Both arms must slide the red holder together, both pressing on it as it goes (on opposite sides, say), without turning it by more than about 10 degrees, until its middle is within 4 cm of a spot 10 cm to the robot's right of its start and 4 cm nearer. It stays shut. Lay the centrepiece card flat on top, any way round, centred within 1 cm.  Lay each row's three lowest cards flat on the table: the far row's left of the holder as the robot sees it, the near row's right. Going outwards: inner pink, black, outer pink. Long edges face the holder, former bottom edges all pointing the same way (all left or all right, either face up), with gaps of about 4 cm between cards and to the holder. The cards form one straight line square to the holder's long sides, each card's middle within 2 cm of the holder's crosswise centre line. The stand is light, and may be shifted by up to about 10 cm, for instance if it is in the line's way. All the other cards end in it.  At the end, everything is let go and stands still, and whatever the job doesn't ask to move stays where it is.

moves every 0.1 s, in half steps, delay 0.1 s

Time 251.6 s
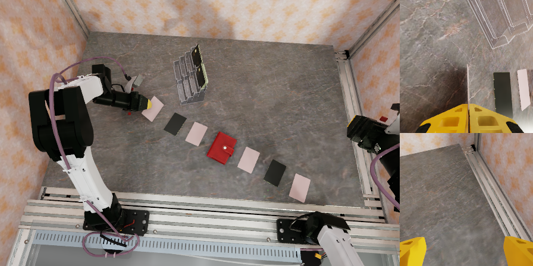C569 R609627307528559576594500466066 L457687351577562515562430465000

L505502486490502495500
L503500490494502498500
L502500494
hold
hold
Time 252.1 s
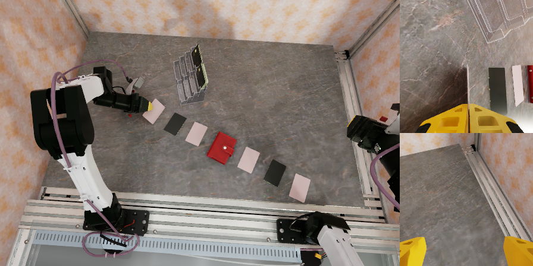C569 R609627307528559576594500466066 L457688349579560512560427467000

hold
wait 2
L500498502500498500514
L500498502500498500510
L500500502500498500506
hold
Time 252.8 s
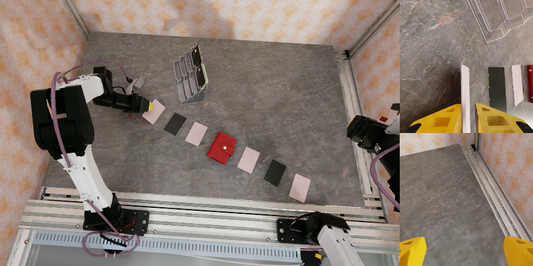C569 R609627307528559576594500466066 L457688349579560511560427467010

hold
hold
hold
L494494504502500502506
L488490507502500502506
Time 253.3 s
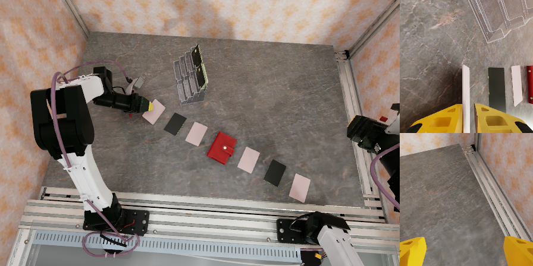C569 R609627307528559576594500466066 L457688349579560512560427468012

L479476513
L467464520
L467442514
L474432501
L497418488494498504500
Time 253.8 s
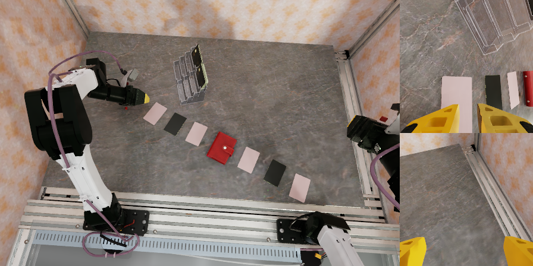C569 R609627307528559576594500466066 L453680354578560515561429466015

L515402483497494512500
L541410484505484524500
L561420489514476533500
L580448490518472539505
L576474504520466541505
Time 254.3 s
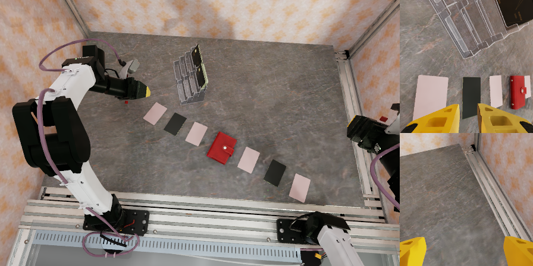C569 R609627307528559576594500466066 L463666350570569521571437469017

L561486519522458543500
L554484527526454545500
L552476531530452544500
L550470531534452544500
L548468529534452544505
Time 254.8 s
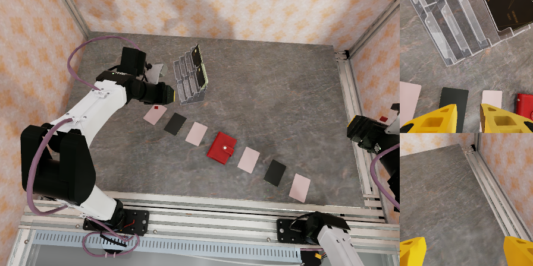C569 R609627307528559576594500466066 L481666348545582536589461477020

L544468528536450544505
L542466530536450544505
L542458536540450544500
L546456542540448544500
L540472534537448546500
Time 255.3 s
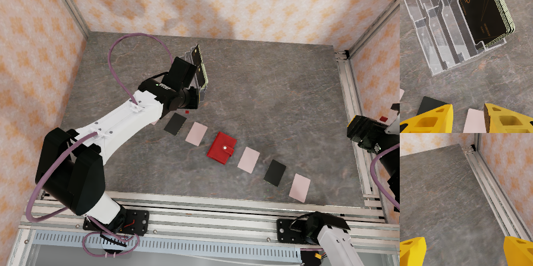C569 R609627307528559576594500466066 L498663348516582555599488490026

L535482522533448548500
L531482516533448550500
L522486537531452546505
L515490555530456544505
L488498567524466535500
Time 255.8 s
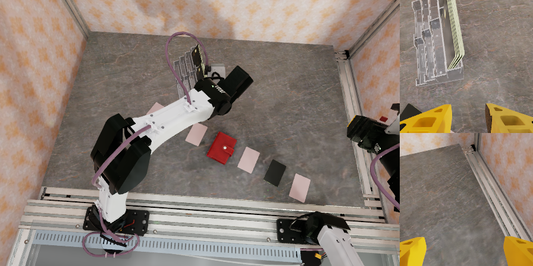C569 R609627307528559576594500466066 L514664353485574565599510511031

L471500564518474529500
L462492540513484521500
L463482528511486515500
L467480518511490513500
L475480515511492511500
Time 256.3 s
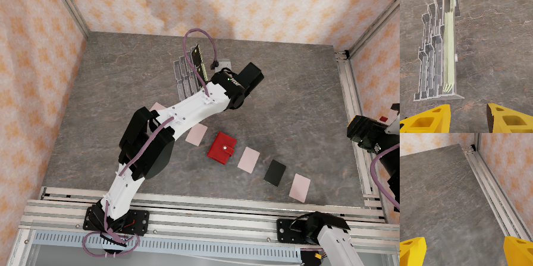C569 R609627307528559576594500466066 L513667359475571566597518518031

L477482515511492511500
L479482515511492511500
L481484513511492509500
L483490511508494508500
L488498507504496506500
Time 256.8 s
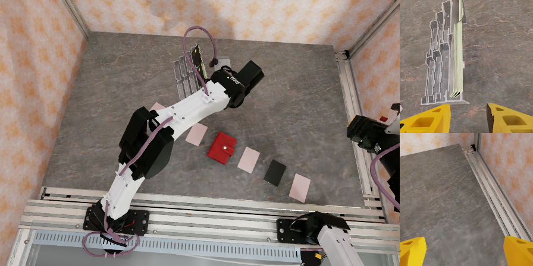C569 R609627307528559576594500466066 L512664361471567568596520521031

L492504502
L498506500
L500504498
L502504498
L502504498
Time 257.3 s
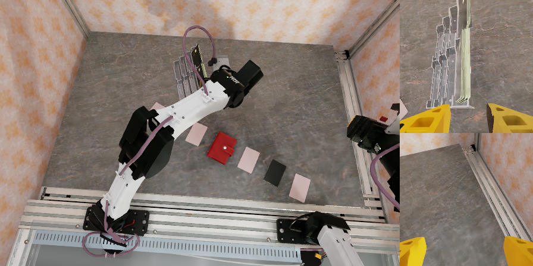C569 R609627307528559576594500466066 L510664362469566569595521523031

L502504498
L502504498
L502504498
L502504498
L502504498
L502504498
L497510514
L490516531
L486522543
L487518549
L496510544502504494500
L508502538504506492500
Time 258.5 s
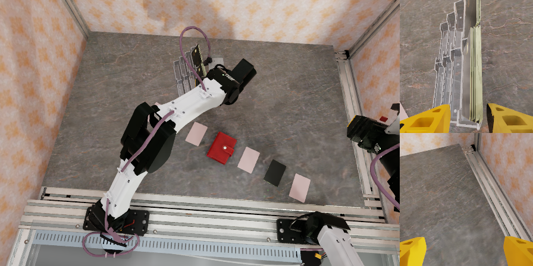C569 R609627307528559576594500466066 L505670367465566566594525525031

L516496531504508492500
L518496529506508492500
L516494529506506492500
L514494531506506492500
L512494531504506492500
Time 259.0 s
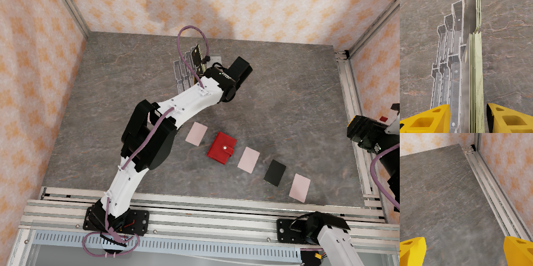C569 R609627307528559576594500466066 L505672369465566566594525524031

L514492531504506492500
L515488525506506492500
L517484521506506492500
L519484517506506492500
L517484515504504492500
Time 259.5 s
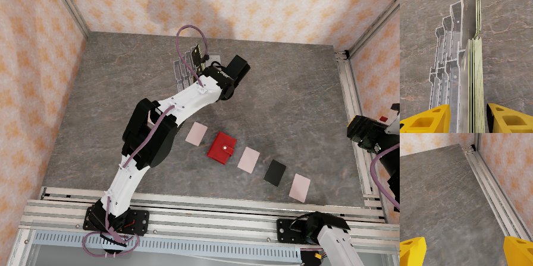C569 R609627307528559576594500466066 L504673372465566566594525524031

L517484515504504492500
L517484513504504492500
L513488509504504494500
L508492508502504496500
L504494506
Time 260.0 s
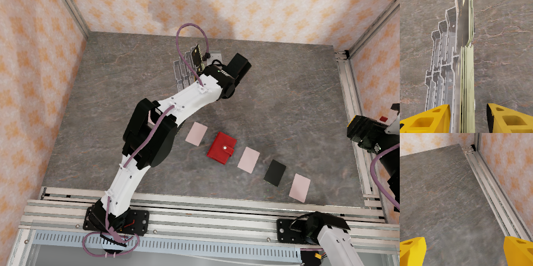C569 R609627307528559576594500466066 L506672373468566568595522522031

L502494504
L500494502
L500494500
L500494500
L500494500
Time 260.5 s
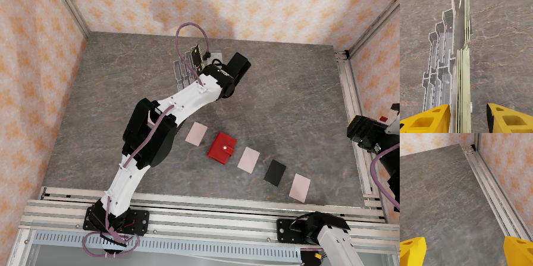C569 R609627307528559576594500466066 L506672373469567568595522522031

L500494500
L500494500
L500496500
L500496500
L500496500
L500496500
L500496500
L500496500
L506494496
L512492491
L513494485
L511500477
L506508472
L510508465
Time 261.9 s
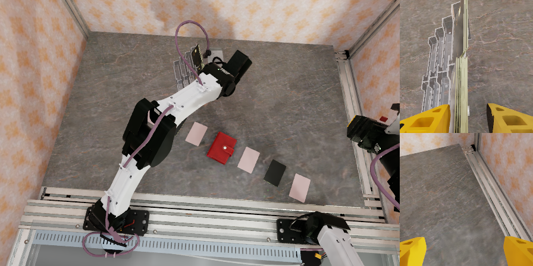C569 R609627307528559576594500466066 L507670374470566569595520522031

L506506460
L498504456
L493498446496500504500
L497488438
L507478438
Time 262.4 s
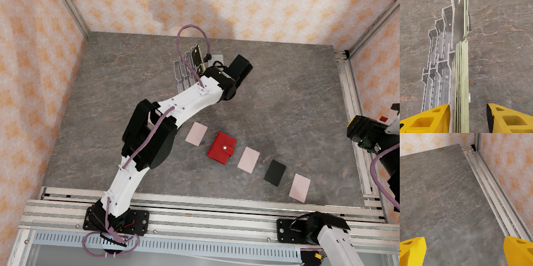C569 R609627307528559576594500466066 L507672369469567568595521522031

L511476441
L507482446
L497490450500496506500
L492494458498496506500
L490496464493510510500
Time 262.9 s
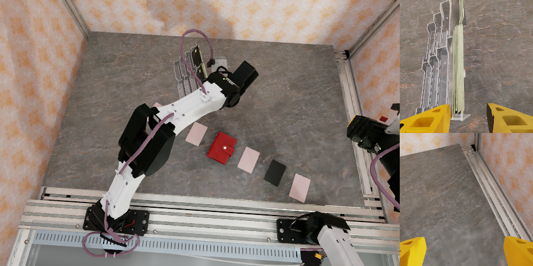C569 R609627307528559576594500466066 L511669364472567569596518521031

L488496469487524515500
L490496470483538517500
L497494480481546513500
L503496484481548511500
L500498492482546509500
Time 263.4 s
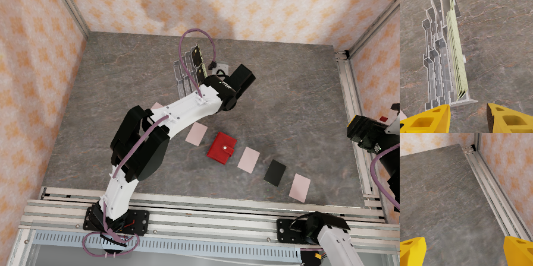C569 R609627307528559576594500466066 L510669360479571567596527501031

L494500494486534507500
L490502497490524505500
L490500497494516502500
L492498492496512500500
L493496490498508500500
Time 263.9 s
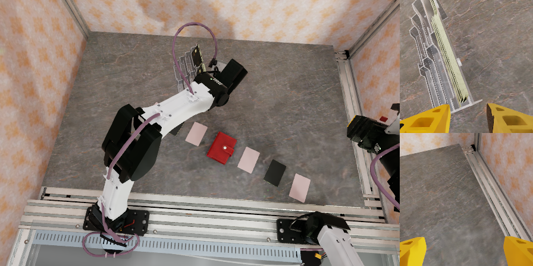C569 R609627307528559576594500466066 L509670361486575565594530485031

L495494490
L497494490
L495494490
L495494488
L496494492
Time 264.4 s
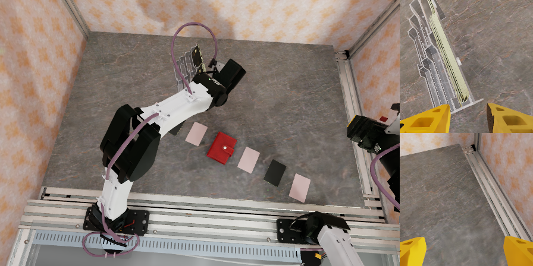C569 R609627307528559576594500466066 L508670360487575565594530483031

L500496496
hold
hold
L500504498
hold
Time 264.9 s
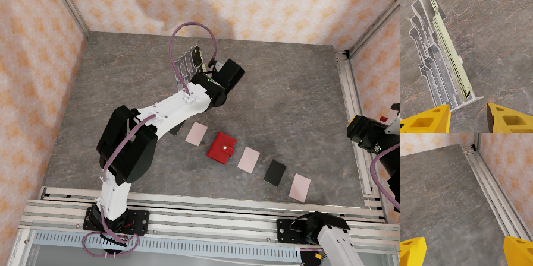C569 R609627307528559576594500466066 L508669360488575565594530483031

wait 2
L502502498502494498500
L502502498504488498500
L504504498508478496494
L504504498512468495494
L506504498516462495493
L512508495516460497500
L512516497516460497494
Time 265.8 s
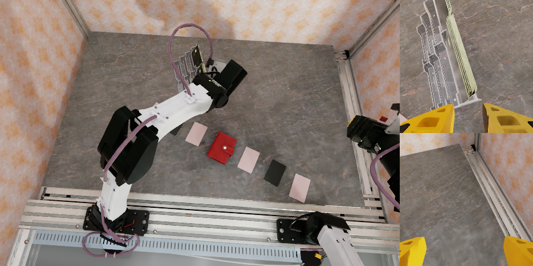C569 R609627307528559576594500466066 L509666360484571568597523499022

L506526496512458499495
L498528494510462503495
L498524494508466506500
L494522494504476508493
L494520494503484510494
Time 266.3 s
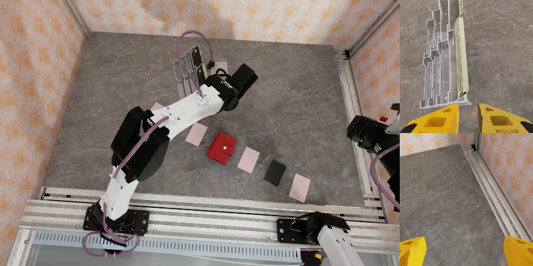C569 R609627307528559576594500466066 L511667360475568569597516519014

L488522497501490512500
L486522501499494512500
L484522503499494512500
L482524503499496512500
L486524501499496512500
L486524501499496512500
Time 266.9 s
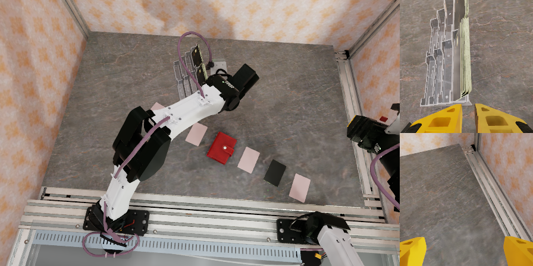C569 R609627307528559576594500466066 L510667360474568569596516521011

L488522503499496512500
L488522501499496512500
L488522503499496512500
L488522503499496512500
L488522501499496512500
L490520501499496510500
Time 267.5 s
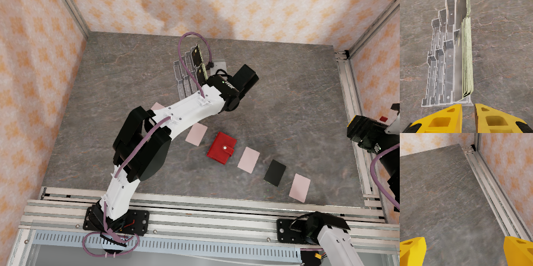C569 R609627307528559576594500466066 L510668361472567569596518522011

L494514500498498506500
L496504498
L498496500
L500496500
L500496500
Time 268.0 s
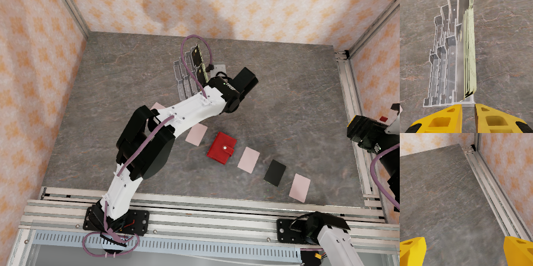C569 R609627307528559576594500466066 L509670360469566568595521523011

L502496500
L502496500
L502494500
L502494502
L502496502
L502496502
L502496498
L504496492
L498496496
L492496500500498500500
L490496501
L486496503500496500500
L484496505
L484496505
L486496505500496498500
L486496505
L482496505500496500500
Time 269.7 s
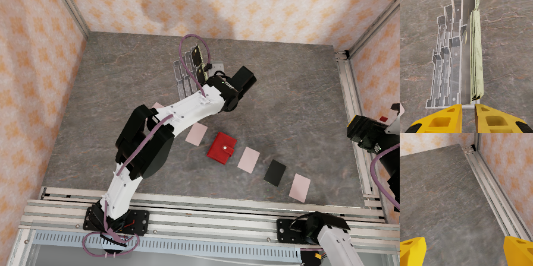C569 R609627307528559576594500466066 L507670361468566568595521524011

L484496507
L488496505
L492496500
L498496498
L498494498
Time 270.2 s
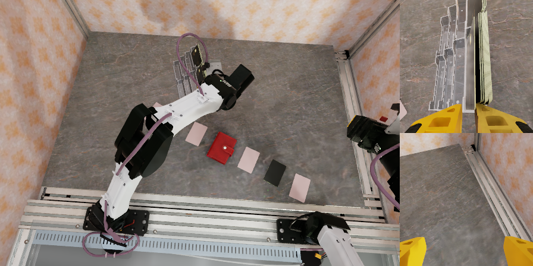C569 R609627307528559576594500466066 L505670362467566567594522525011

L498496498
L498496498
L498496500
L498496500
L498496500
L498496500
L498496500
L498496500
L494496500
L490496503
L492496502
L492498500
L496498498
L498498496
L498498496500500500489
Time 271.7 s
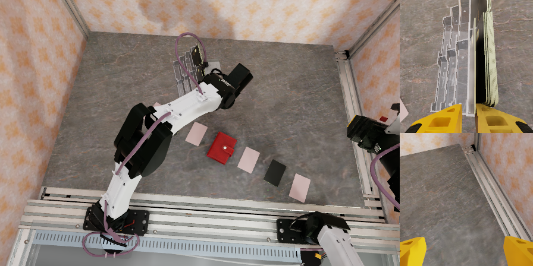C569 R609627307528559576594500466066 L504670363466566567594522526011

L498498496500500500489
L498496498
L498496498
hold
hold
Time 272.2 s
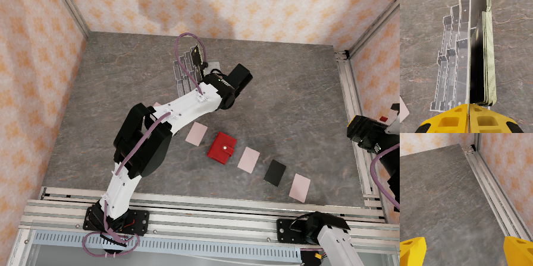C569 R609627307528559576594500466066 L504670362466566567594522526000

L502494500
L502492500
L504480502
L506466502
L514440505
L520418507
L516434505
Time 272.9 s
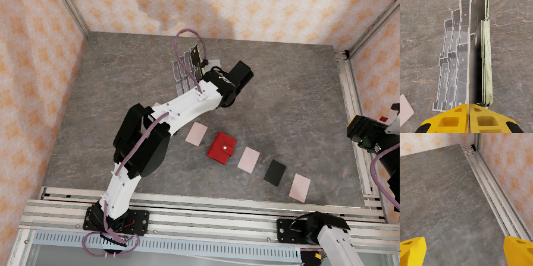C569 R609627307528559576594500466066 L505663363467566567594521526000

L510474497
L502508492494500506500
L504512494496502504500
L508510498
L510510499
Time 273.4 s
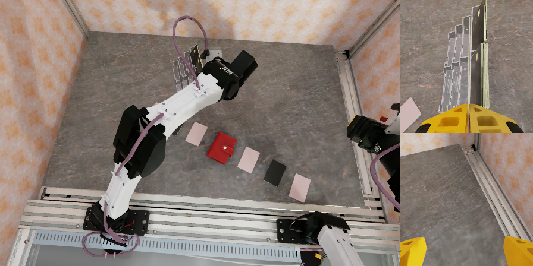C569 R609627307528559576594500466066 L505658363466566567594521527000

L508510500
L506510502
L506508502
L506508502
L506508500
L506508502
L506508502
L504508502
L504506502
L504504500
L504500500
hold
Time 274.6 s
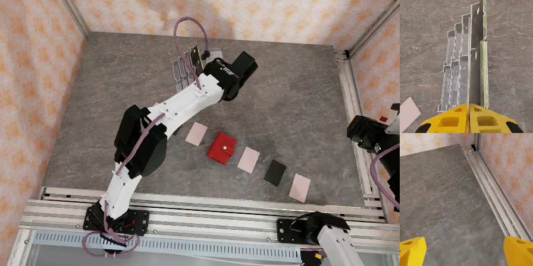C569 R609627307528559576594500466066 L505659363466566567594521526000

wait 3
L501484484502502500500
L502470466502506502500
L499472450506518504500
L493474440508530508500
L487462443514538505500
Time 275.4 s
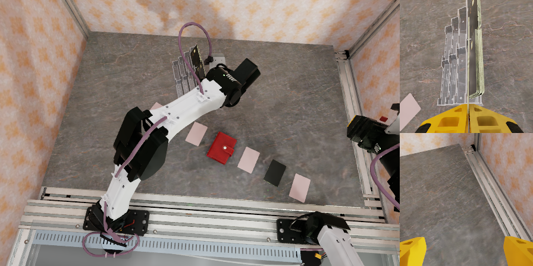C569 R609627307528559576594500466066 L505663356467566568594528519000

L496448458522542499500
L502450464526546497500
L508458464524548499500
L512464463524550499500
L514466461522550499500
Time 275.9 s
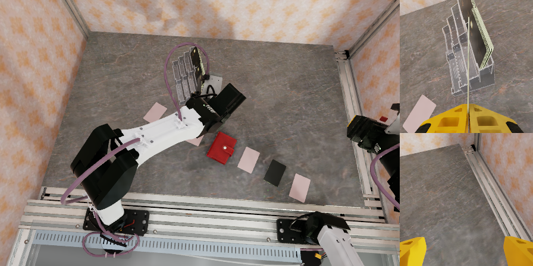C569 R609627307528559576594500466066 L502661345482558579594533496000

L516468461520552497500
L520468461520554497500
L524470465520556497500
L528474466520558497500
L532478470520560497500
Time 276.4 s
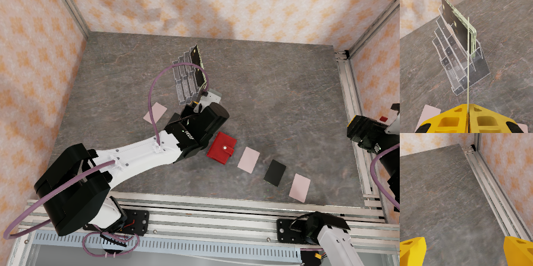C569 R609627307528559576594500466066 L501662337502552585587541473000

L535480472520562497500
L537482476522562497500
L537480478522562495500
L535478480522562495500
L531474482524562495500
